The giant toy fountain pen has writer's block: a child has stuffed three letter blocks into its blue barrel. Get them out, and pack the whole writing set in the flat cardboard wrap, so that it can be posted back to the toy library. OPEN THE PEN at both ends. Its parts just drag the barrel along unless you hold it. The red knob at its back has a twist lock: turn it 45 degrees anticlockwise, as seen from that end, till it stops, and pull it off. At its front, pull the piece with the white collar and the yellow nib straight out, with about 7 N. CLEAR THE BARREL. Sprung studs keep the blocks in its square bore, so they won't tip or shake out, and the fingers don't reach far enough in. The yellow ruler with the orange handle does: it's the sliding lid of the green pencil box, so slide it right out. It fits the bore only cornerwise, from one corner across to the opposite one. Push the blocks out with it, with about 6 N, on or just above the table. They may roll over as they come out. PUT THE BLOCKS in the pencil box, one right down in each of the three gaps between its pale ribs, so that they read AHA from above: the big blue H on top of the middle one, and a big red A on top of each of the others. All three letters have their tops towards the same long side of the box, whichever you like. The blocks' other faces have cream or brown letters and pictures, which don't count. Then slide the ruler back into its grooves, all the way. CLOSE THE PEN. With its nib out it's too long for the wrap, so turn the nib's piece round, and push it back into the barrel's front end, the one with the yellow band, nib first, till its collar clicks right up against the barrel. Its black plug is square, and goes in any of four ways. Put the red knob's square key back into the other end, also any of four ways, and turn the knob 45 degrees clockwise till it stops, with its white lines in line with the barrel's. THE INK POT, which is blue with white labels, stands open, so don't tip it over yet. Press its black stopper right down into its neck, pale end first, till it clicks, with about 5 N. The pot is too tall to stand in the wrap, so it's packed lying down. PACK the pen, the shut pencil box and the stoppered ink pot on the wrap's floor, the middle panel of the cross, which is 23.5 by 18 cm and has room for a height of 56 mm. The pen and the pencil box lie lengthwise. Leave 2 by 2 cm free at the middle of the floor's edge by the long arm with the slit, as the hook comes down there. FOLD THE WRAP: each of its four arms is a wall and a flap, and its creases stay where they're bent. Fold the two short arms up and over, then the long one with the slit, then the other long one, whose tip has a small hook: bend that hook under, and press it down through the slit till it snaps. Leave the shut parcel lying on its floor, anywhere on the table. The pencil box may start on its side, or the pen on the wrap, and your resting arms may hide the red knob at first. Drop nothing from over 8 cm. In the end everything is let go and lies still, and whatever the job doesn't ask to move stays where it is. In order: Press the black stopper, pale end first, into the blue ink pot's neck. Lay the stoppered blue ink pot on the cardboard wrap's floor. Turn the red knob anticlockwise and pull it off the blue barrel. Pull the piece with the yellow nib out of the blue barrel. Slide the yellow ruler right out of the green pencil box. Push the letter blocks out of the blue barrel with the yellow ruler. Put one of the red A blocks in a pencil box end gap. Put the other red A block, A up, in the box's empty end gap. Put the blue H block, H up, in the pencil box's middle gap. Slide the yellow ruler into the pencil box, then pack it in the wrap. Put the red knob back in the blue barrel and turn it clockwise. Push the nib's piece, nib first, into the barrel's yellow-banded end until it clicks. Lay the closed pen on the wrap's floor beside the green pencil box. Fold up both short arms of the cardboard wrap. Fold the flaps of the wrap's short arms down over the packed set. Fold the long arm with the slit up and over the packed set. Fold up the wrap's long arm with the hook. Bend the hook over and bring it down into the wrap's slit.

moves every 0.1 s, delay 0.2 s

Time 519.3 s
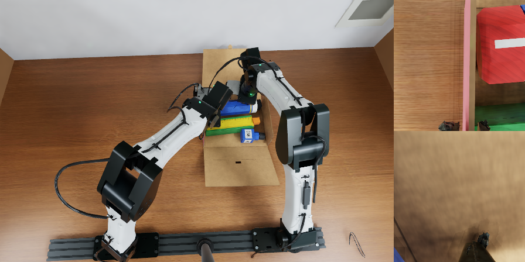C568 R545697363499596528521473594000 L504684335499591542600501502006

R501488493
R501488495
R501488495
R500488495 L501500500500500500504
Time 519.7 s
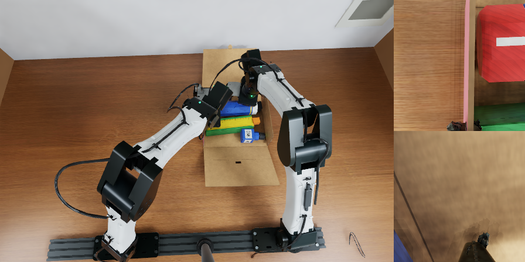C568 R545697362499596528521473594000 L504684335499591542600501502003

R500489495
R501488495
R501488495
R501488495
R500488495
R500488496
R500489497
R500489498
R500489498
R500489498
R500489498
R500489498
R500489498
R500489498
R500489499
R500490501
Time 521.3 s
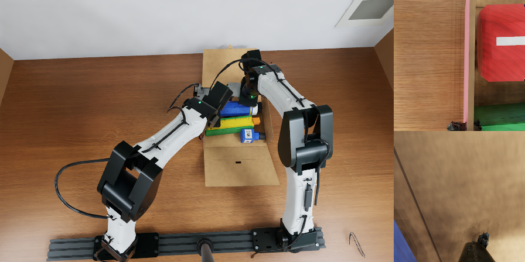C568 R546697361499596527521474594000 L504684335499591542600501502003

R500492502
R499495502
R499497501
hold
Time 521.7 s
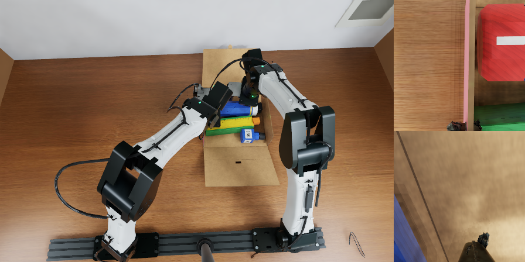C568 R546695361499596528521473594000 L504684335499591542600501502003

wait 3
R501495504499500500500
R502492506498500500500
R501470512502500501500
R499454516505500502500
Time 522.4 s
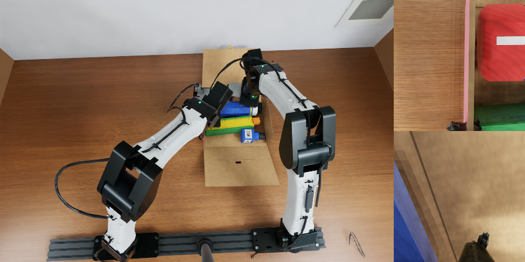C568 R546694359500597524521477595000 L504684335499591542600501502003

R505455511502497498500
R510456508501494495500
R521451504501489491500 L500497491500496500500
R532447499501485489500 L500494482501491500500
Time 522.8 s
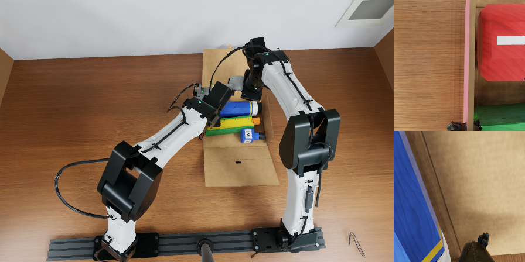C568 R546680359500598522519479596000 L504684336498591542600501502003

R546465492498481486500 L500494477501487499500
R556483486496477484500 L500494473501484499500
R557493485494475482500 L499495471500483498500
R555500484492474481500 L500494471500482497500
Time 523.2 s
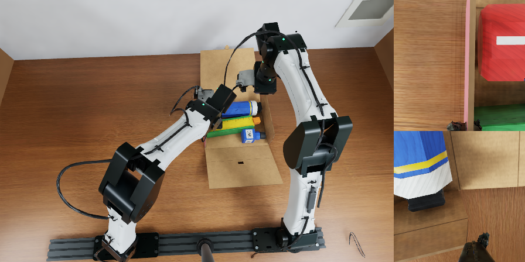C568 R558668354508598518503481598000 L504684332494591542599502510003

R537511498492472481500 L503495474501482497500
R522519511492472481500 L506496477501482496500
R510522516492476484500 L506496478501482496500
R505527516491481487500 L506496479501483496500
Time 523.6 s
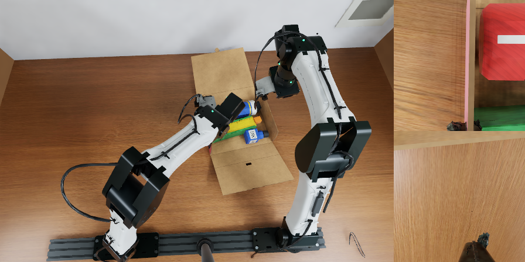C568 R571668351520597516477489597000 L506684326487590541597503525003

R502520512494487491500 L502497485501487497500
R501510508497492495500 L498499492500491497500
R501505507499495497500 L497499496500495498500
R501505507500497498500 L497499497500496499500
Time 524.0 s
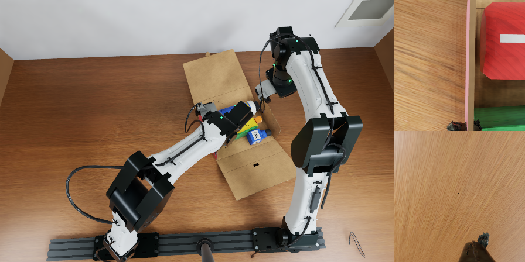C568 R572671353527595514463497593000 L508684321484590539593501536003

R501505506 L497499496500497499500
R501505506 L497499497500497499500
R501505506 L497499497500497499500
R501505506 L497499497500497499500
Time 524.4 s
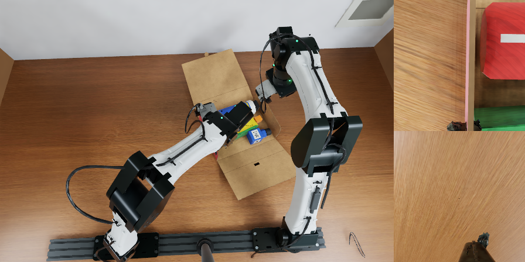C568 R573671353527595514462497593000 L508684321483591539593501537003

R501505506 L497499497500497499500
R501505506 L497499497500497499500
R501505506 L497499497500497499500
R501505506 L497499497500497499500
R501505505 L497499497
R500505505 L497499497
R500505505 L497499497
R500505505 L498499497
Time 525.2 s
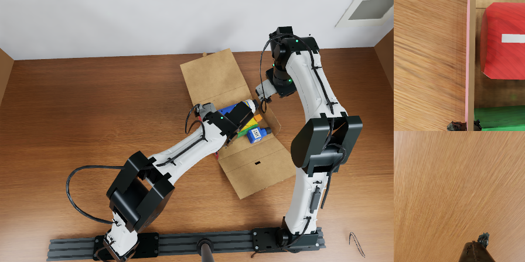C568 R573671354527595514462497592000 L508684321483591539592500539003

R500505505 L498499497
R498513506 L498499497
R497519507 L497499497
R496520503 L497499497
R494525497496499499500 L498499497
R494525496496499499500 L498499497
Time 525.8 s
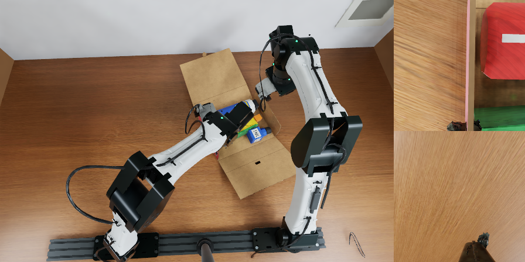C568 R572672356527595518462494592000 L508684321483591539592500539003

R494524495496499499500 L498499497
R496519496496500499500 L497499497
R496516496497500499500 L497499497
R495517497 L498499498
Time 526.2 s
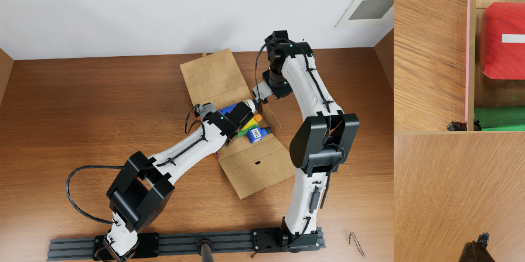C568 R571676356527595517461495592000 L507684321483591539592500539003

R494518496497500500500 L498499498
R496515495497501500500 L498499498
R499512495497501500500 L498499498
R500511496497501500500 L498499498
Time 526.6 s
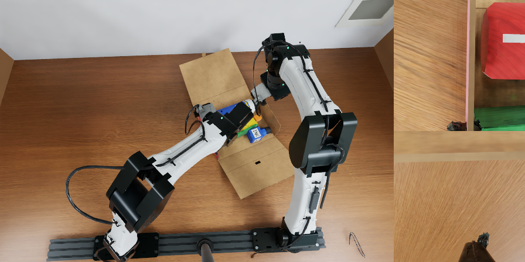C568 R570678355527595516460496591000 L507684321483591539592500540003

R499510497 L499499498
R499510497 L499499498
R499510497 L499499498
R499510497 L499499498
R499510497 L499499498
R499509497 L499499498
R499508498
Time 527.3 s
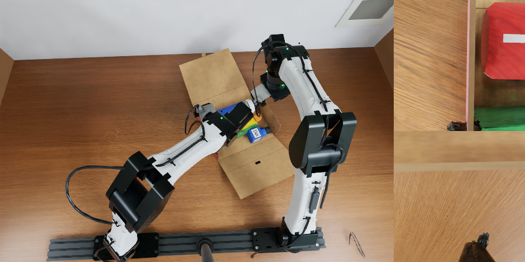C568 R570679355528595516460496592000 L507684321483591539592500540003

R499508499
R499508499
R499508499
R499508499
R499508499
R499507499
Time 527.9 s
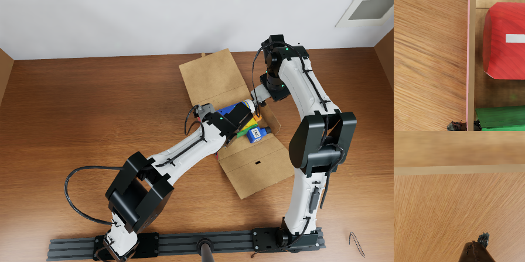C568 R570679355528595515460497592000 L507684320483591539592500540003

R499504499
hold
hold
R492501496
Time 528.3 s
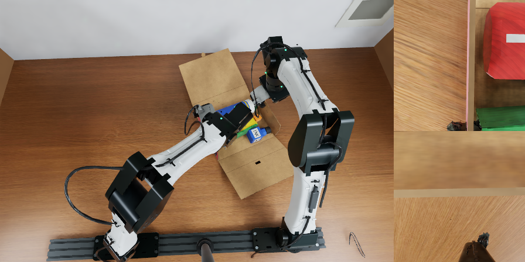C568 R570681354528595514461498592000 L507684320483591539592500540003

R485502493
R476505488497499501500
R473504485496499503500
R476505484495499506500
R475510482492499509500
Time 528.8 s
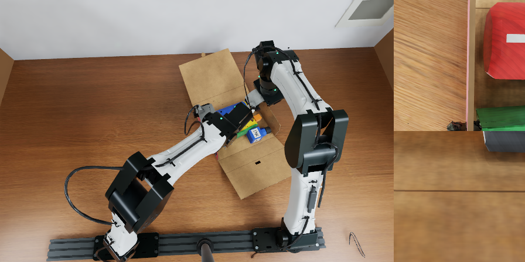C568 R565683352528595512460501591000 L506684320482591539592501540003

R473507482493499508500
R472505485495499507500 L502499501
R473506487496499506500 L502499501
R470508485496499507500 L502499501
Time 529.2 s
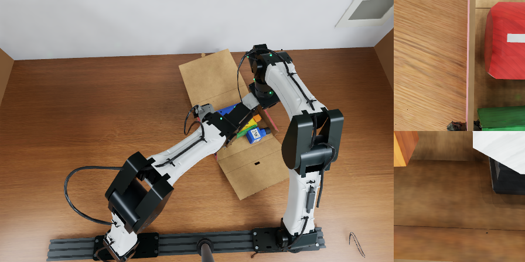C568 R562685349527596508460504592000 L506684320482591538592502540003

R469510484496498507500 L502499501
R468513483495498508500 L502500501
R468517483495498509500 L503500501
R468520483494498510500 L503500501
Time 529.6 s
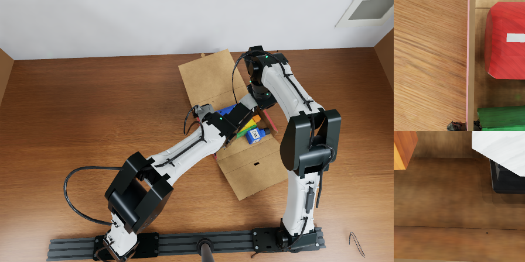C568 R561684348532594509462504592000 L506684320481591538592502539003

R469524483493497510500 L503500502
R469527483493497510500 L503500502
R470527482492497511500 L503499501
R469527481490497512500 L503500501
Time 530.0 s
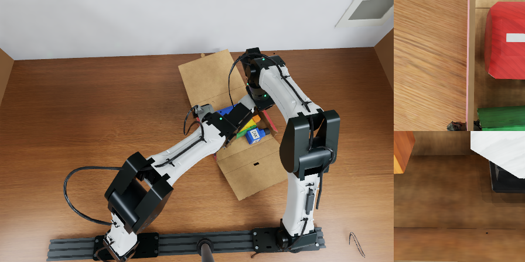C568 R561685348536593512463502593000 L506684320481591538592502539003

R472509490495497511500 L503500501
R476492500501497509500 L503500501
R475487500502496510500 L503500501
R475483500501496510500 L503500502
R475483500501496510500 L503499502
R475484501502496510500 L503499501
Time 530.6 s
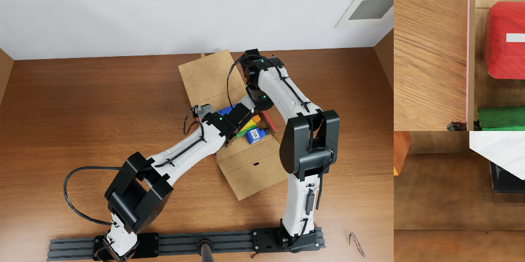C568 R561685348537592512464502593000 L506684320481591538592502539003

R478486502503497509500 L503499502
R478487502503497509500 L502499502
R478487502503497509500 L503499502
R478487502503497509500 L503499502
R478487502502497509500 L503499502
R478487502502497509500 L503499502
R479487502503497509500 L503499502
R481489502503497509500 L503499502
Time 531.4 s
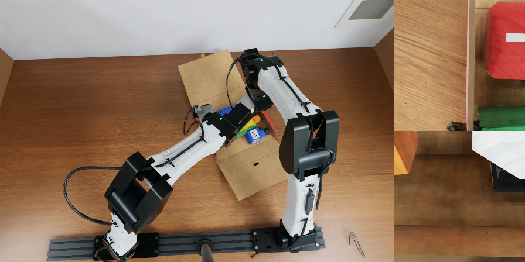C568 R560683348536593512463503593000 L506684319481591538592503539003

R481489501502498509500 L502499502
R482490500501498508500 L502499502
R482490501502498508500 L502499502
R482490502502498508500 L502499502
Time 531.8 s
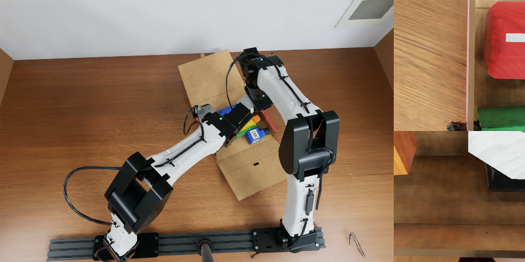C568 R559683348535593512463502593000 L506684319481591538592503539003

R482490502502498508500 L502499502
R482490502502498508500 L502499501
R482490502502498508500 L503499501
R482490502502497508500 L503499501
R485492502502498507500 L502499502
R490493501502499506500 L502499502
R497494502502500503500 L502499502
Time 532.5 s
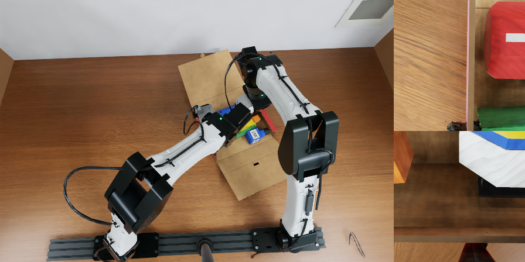C568 R555682348531594513461500592000 L506684319481591538592503539003

R502494502 L502499501
R505494502 L502499502
R505494501 L502499501
R505494501 L502499501
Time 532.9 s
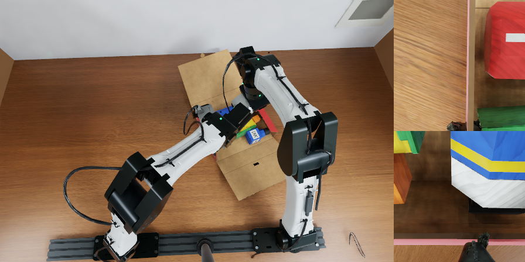C568 R554682347529595513460499592000 L506684319481591538592503539003

R506494501 L502499501
R511493502 L502499501
R514492503502502497500 L502499502
R515492503502502497500 L502499501
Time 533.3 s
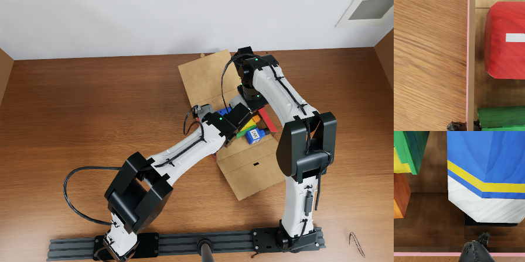C568 R551683347525596513459499591000 L506684319481591538592503539003

R515492504502502497500 L502499501
R515492504503502496500 L502499501
R516492505503502496500 L502499502
R516492504503502496500 L502499502
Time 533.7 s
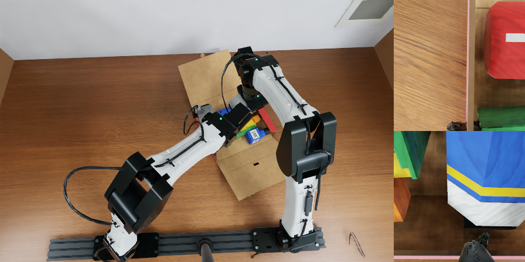C568 R551683347525596512459499591000 L506684319481591538592503539003

R511494502501502496500 L502499501
R505497499500503497500 L502499501
R507500495499503496500 L502499502
R510503492498503496500 L502499502
R517503493499502496500 L502499502
R521503493500500496500 L502499501
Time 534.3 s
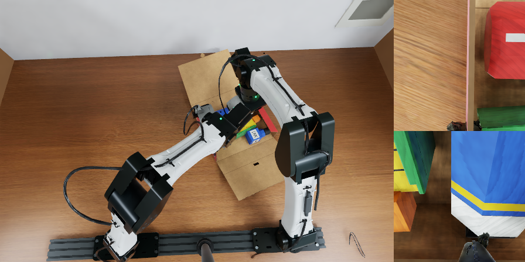C568 R548683345524596511459500591000 L506684320481591538592502539003

R525501493500500496500 L502499501
R527496496502501496500 L502499501
R521497498502501496500 L501499501
R517501498502501496500 L501499501
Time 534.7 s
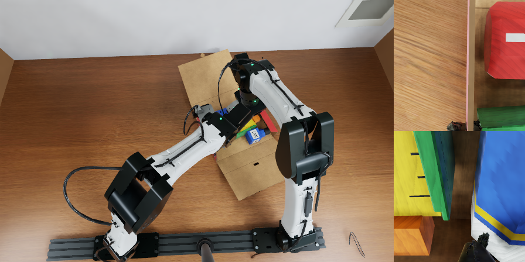C568 R549686342524597509458502591000 L506684320481591538592502539003

R523492504504502495500 L501499501
R529480508506503495500
R528478509506503495500
R527481509506503495500
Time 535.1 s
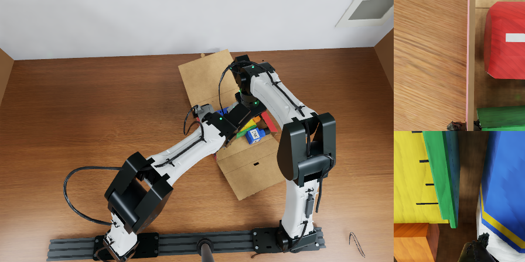C568 R549686342524597510458501591000 L506684320482591538592502539003

R524486508504502495500
R522488507504502495500
R522488507504502495500
R522488507504502495500
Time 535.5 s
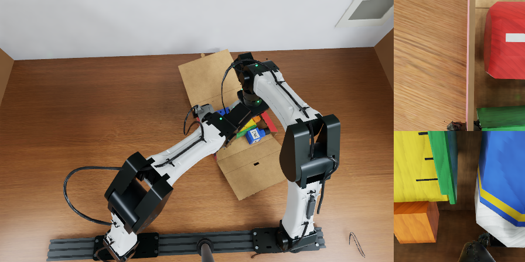C568 R550685342523597511459499591000 L506684320482591538592502539003

R522488507504502495500
R522488507504502495500
R522488507504502495500
R522488507504502495500
R520489506504501495500
R513492505503500496500
R507496503501500497500
R504499501
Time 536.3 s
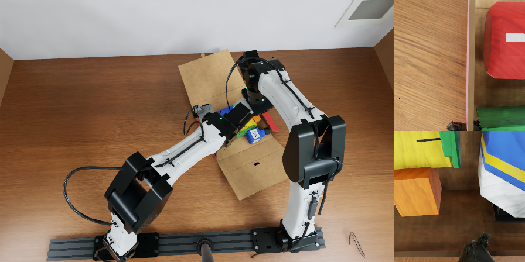C568 R555682344526596513461498592000 L506684320482591538592502539003

R503500501
R503500501
R503500501
R503500501
R503500501
R503500501
R503500501
R503500501
R502501501
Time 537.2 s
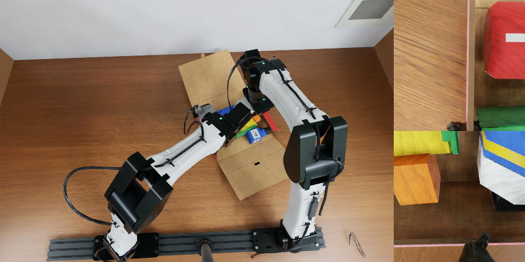C568 R555681344527595514461498592000 L506684320482591538592501540003

R501502500
hold
R501502500
R501502500
R506502503
R511502506
R509509502498500500500
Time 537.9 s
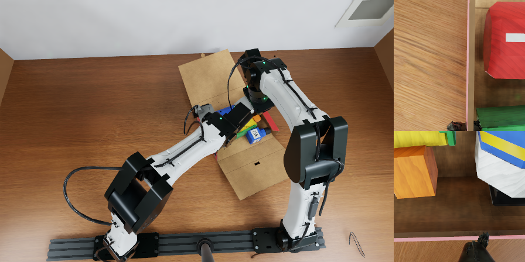C568 R556681345527595515461497592000 L506684320482591538592501540003

R504518497496500500500
R498526491493499501500
R495532488492499501500
R494535486491499501500
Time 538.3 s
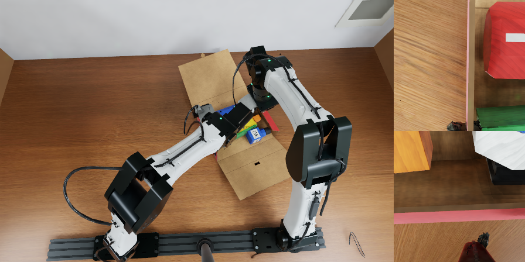C568 R559680346527595516461496592000 L506684320482591538592501540003

R493537485490499501500
R493534487491499501500
R494531487491500502500
R495521492495500501500
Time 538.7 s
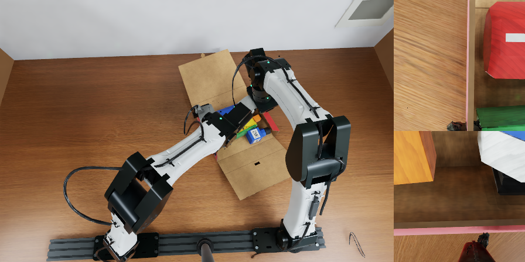C568 R559682345528595514461498592000 L506684320482591538592501540003

R496513496497500500500
R497508498499500500500
R497503499500500500500
R497498499
R497493499
R497494499
R497496500
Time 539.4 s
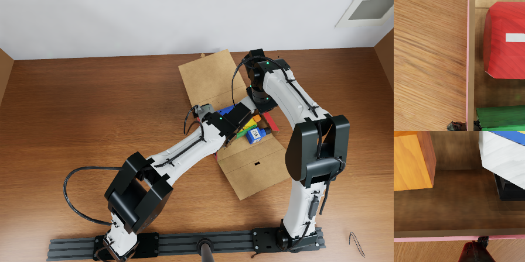C568 R559682345528595514461498592000 L506684320482591538592501540003

R497498499
R497498499
R497498499
R497498499
R497498499
R496498499
R496498499
R497498500
R497498499
R497498500
R497498500
R497504498499500500500
R497510496498500501500
R496515493495500501500
R496520489493500501500
R495521489493500502500
R494524488493500502500
R493527487492500502500
R493529484491500502500
R492531485491500502500
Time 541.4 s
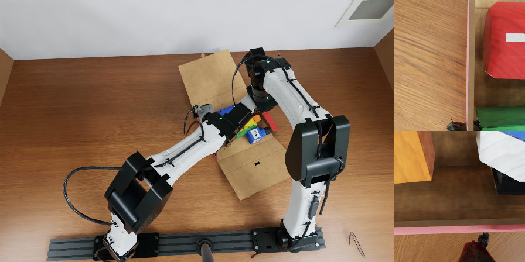C568 R559682345528595514461498592000 L506684320482591538592501540003

R491532484491500502500
R490532486492500502500
R491531486492500502500
R491530486491500502500
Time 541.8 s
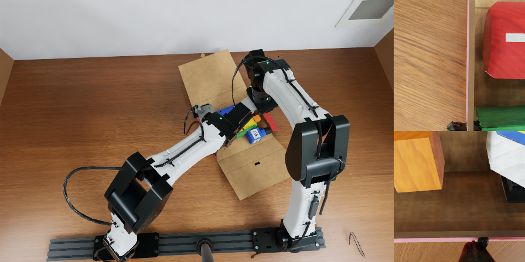C568 R559683345528595513461499592000 L506684320482591538592501540003

R491529486491500502500
R491529486492500502500
R491529486492500502500
R491529486491500502500
R491529486491500502500
R491529486492500502500
R491529486492500502500
R491529486491500502500
R491529486491500502500
R491529486492500502500
R491529486492500502500
R491529486491500502500
R491529486491500502500
R500500500500500500500
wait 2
R497501499
R496498499
R493493497500500500500
R492490498
R492491499
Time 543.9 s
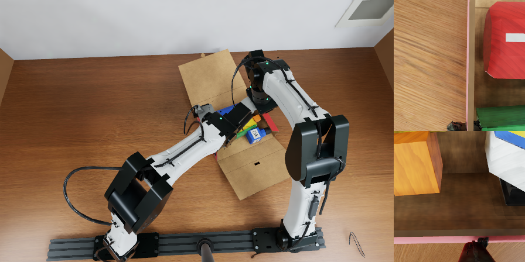C568 R559683344528595513461499592000 L506684320482591538592501540003

R493493501
R495495500
R496496500
R496497500
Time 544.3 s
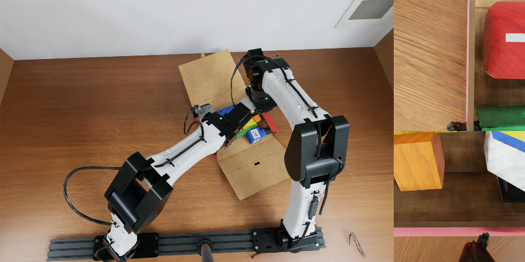C568 R558682344528595513460499592000 L506684320482591538592501540003

R496497500
R496497500
R496497500
R496497500
R496497500
R498497500
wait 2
